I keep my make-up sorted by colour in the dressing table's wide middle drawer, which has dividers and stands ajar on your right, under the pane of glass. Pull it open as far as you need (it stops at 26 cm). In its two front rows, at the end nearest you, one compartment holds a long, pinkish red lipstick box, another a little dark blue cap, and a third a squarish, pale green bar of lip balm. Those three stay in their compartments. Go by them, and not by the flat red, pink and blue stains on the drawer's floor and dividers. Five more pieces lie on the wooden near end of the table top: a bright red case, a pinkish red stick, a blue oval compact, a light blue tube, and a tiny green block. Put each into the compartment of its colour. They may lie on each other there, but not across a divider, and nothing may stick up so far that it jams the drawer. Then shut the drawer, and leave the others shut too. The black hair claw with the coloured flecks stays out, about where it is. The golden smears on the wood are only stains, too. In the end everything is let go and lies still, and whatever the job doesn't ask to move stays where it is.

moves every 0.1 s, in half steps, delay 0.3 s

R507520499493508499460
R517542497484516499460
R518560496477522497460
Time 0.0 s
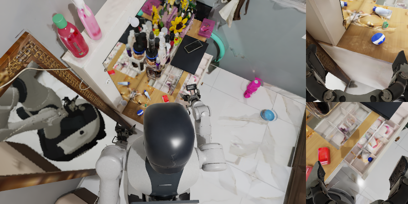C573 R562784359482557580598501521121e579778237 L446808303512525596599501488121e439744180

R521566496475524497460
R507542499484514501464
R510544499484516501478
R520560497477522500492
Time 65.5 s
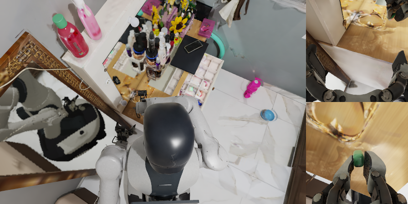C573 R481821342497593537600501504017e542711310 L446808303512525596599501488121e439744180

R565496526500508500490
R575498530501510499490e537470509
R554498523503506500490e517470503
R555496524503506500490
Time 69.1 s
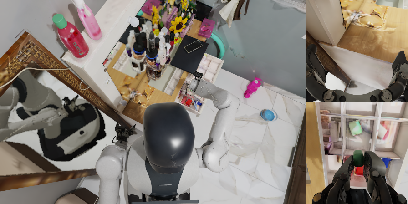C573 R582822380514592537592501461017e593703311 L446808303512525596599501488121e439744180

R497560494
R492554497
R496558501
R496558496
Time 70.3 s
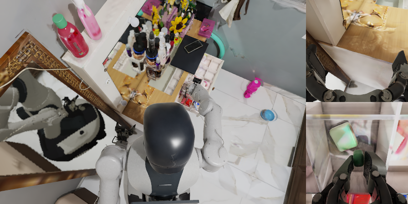C573 R586852381515594531589501455018e581735308 L446808303512525596599501488121e439744180

hold
R503484500
R501466501
R503444503
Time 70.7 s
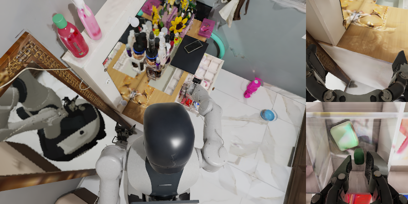C573 R586853381514594531589501455024e582735308 L446808303512525596599501488121e439744180

R500432503e551436506
R501414504507500499500e564426499
R494402506513502499500
R496398504516500496500
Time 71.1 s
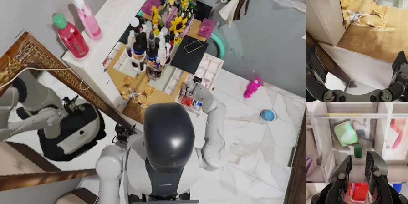C573 R586847381515594531589501455024e585729310 L446808303512525596599501488121e439744180

R494400503516498496500
R496440501508498497500
R496478501e517492492
Re510506496
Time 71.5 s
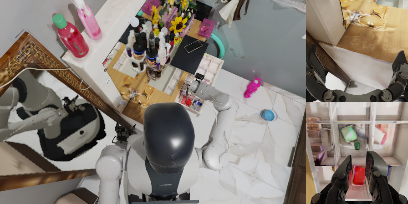C573 R587827381519590539589500455024e597713309 L446808303512525596599501488121e439744180

R496502496
R496500499
R496500499
hold
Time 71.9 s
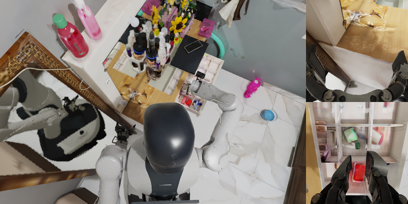C573 R587822382520589541590501456024e600709307 L446808303512525596599501488121e439744180

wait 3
R517504477504494504476
R533510453510486507476
R538512456504492504487
R538512454503492506500
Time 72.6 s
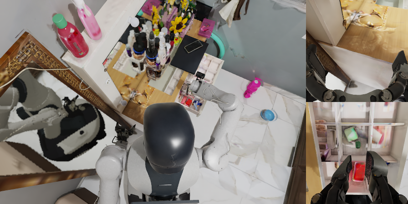C573 R586822381518589542590502457018e602709307 L446808303512525596599501488121e439744180

R538508454508486509500
R554516435508486509500
R538510456504492504500e548504458
R536510456504492504500e547508454
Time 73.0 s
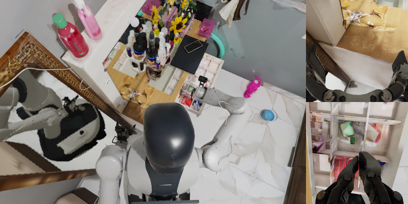C573 R590823375511587548593507465000e610707302 L446808303512525596599501488121e439744180

R536510451508486509500
R551518435507486510500
R538512456503494506500
R537510458506492506500
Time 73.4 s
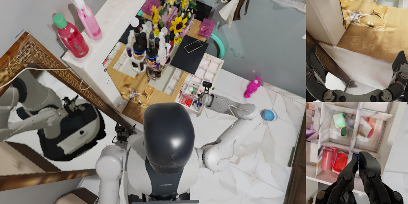C573 R598825365501584554596514477000e621707292 L446808303512525596599501488121e439744180

R537510452508484509500
R554520432506486509500
R540512458504492504500e526512452
R534526466506490506500e514522472
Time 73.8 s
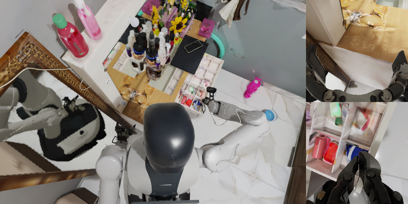C573 R604827356490581558597521488000e628707283 L446808303512525596599501488121e439744180

R527542465508482511500
R536550456506484509500
R524562470504484507500
R509572486506480509500
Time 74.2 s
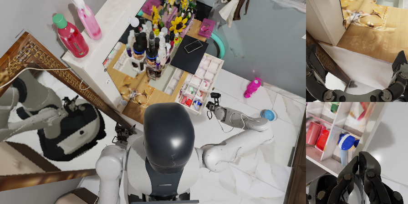C573 R610831348478577561596527500000e632711276 L446808303512525596599501488121e439744180

R501578490504480507500
R480566500501484504500
R459554513503488503500
R448528521503492503500e479534513
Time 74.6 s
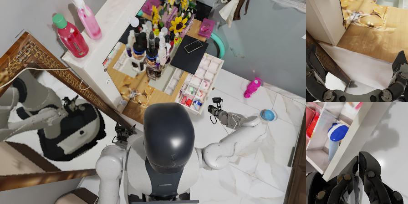C573 R614840344467572561594533512000e629719279 L446808303512525596599501488121e439744180

R452512517e491512506
R448500527
R429498534
R436496529
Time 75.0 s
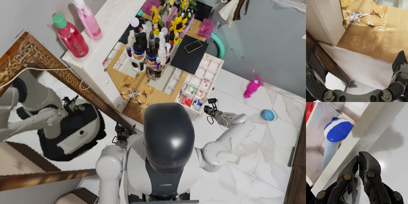C573 R607850346460570559591535521000e622730285 L446808303512525596599501488121e439744180

R436494529
R436498532
R433496532
R425494535e484508513
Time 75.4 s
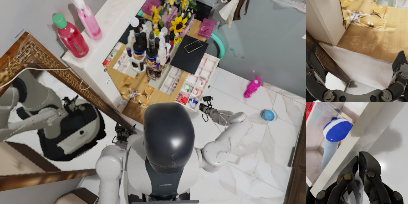C573 R597851351460570560592535520000e620730288 L446808303512525596599501488121e439744180

R423496536e482512513
R432496534
R431496532
R429498534
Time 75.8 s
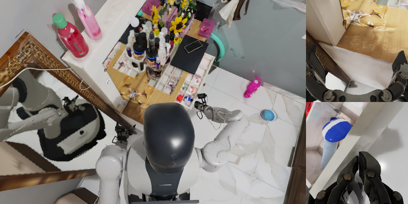C573 R586851357461570559592534520000e616731291 L446808303512525596599501488121e439744180

R432496531
R428496532
R426498534
R431496532e472518511
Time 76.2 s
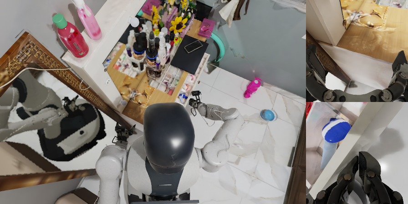C573 R575851363461570560592535520000e611733295 L446808303512525596599501488121e439744180

R429496531e472520508
R431498532
R440498525
R452496520
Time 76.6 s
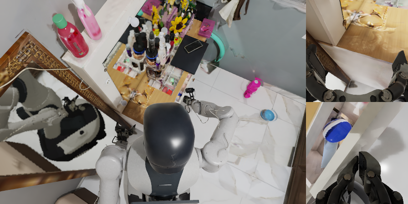C573 R564851369460570559592534520000e606735298 L446808303512525596599501488121e439744180

R463498514
R467500513
R477498508
R484498504
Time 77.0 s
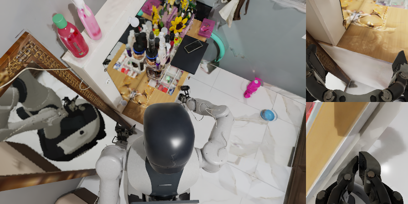C573 R553850374460570560591535520000e600738300 L446808303512525596599501488121e439744180

R506484489
R530472473
R554452463499500501540
R571440461499502499540
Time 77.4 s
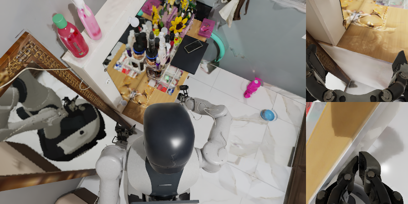C573 R552851375460570559592535520000e600738300 L446808303512525596599501488121e439744180

R564418465500502500540e594440450
R558406465501502501540e594440435
R550408473503504503540
R544418476501504501540
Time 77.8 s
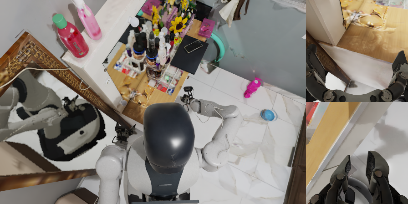C573 R560841367459570558591535522035e612729296 L446808303512525596599501488121e439744180

R527454485500502500540
R513484496500502500536
R503500497500500500522
R503502497500500500508
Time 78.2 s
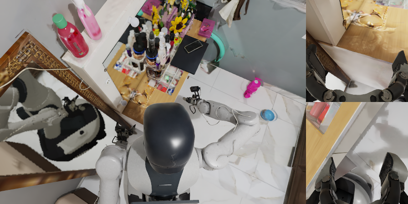C573 R568825362459569559591536521091e625719286 L446808303512525596599501488121e439744180

R503502497
R503502497
hold
hold
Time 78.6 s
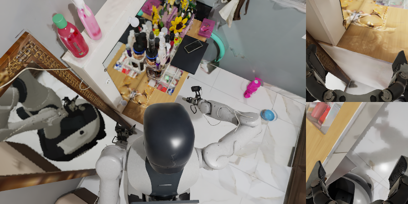C573 R569824362459569560591535521119e626718284 L446808303512525596599501488121e439744180

hold
hold
hold
hold
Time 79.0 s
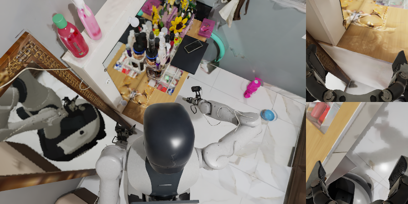C573 R569824361460569560591536521119e627718284 L446808303512525596599501488121e439744180

hold
hold
hold
hold
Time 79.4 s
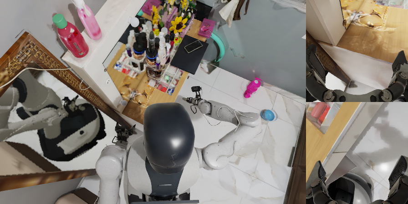C573 R569824361459569560591536521119e627718284 L446808303512525596599501488121e439744180

hold
hold
hold
hold
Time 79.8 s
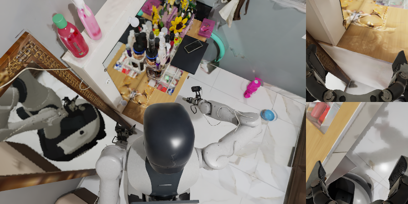C573 R569824361459569560591536521119e627718284 L446808303512525596599501488121e439744180

done
